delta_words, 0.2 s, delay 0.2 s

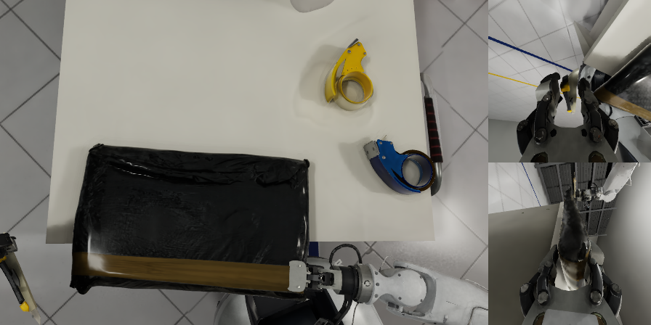R 143 818 -85, -100 -1 9, 2 -100 9, 45. L -394 772 -31, 1 100 -1, 89 -1 46, 31. Camera 864, 7 98 18, 100 -7 0

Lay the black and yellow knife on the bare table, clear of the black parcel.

R down 14 tipaway 3 tipright 1 close 45 L up 20 away 1 tipaway 0 close 31
